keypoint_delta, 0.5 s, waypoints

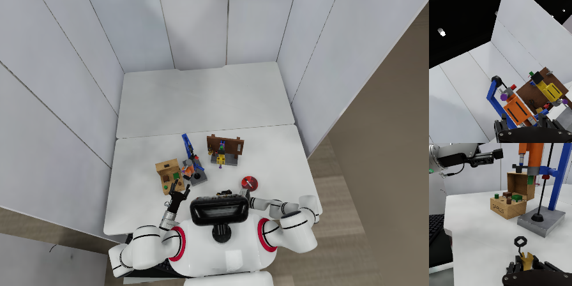R -1 1299 396, -85 43 30, 33 -2 95, 22. L -181 1104 397, 33 -20 92, 77 62 -15, 62. Camera 1326, -2 87 50, 100 2 0

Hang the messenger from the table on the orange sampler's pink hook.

R458462538509501529507502506 L501499500518450481483551517
